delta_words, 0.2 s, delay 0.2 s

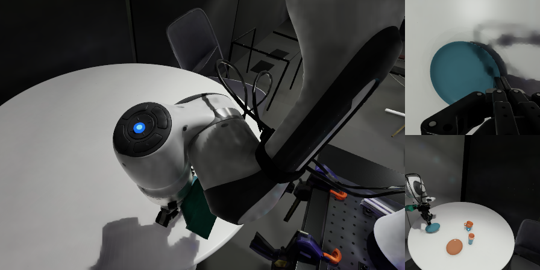R -7 508 289, 13 96 26, -40 30 -87, 3. Camera 537, 6 69 72, 100 -9 0

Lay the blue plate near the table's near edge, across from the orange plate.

R left 2 down 6 near 1 tipaway 0 close 3
